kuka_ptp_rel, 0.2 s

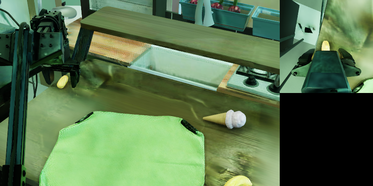R joints 33 57 -46 0 77 14, 410 263 18, 4 2 -100, 30 -95 -1, 56. Camera -200 -296 515, 73 41 -55, 49 -87 0

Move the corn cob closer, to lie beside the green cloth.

PTP_REL {A1 0.05, A2 0.46, A3 -0.25, A4 -0.13, A5 0.04, A6 -0.20}
GRIP(14.2)
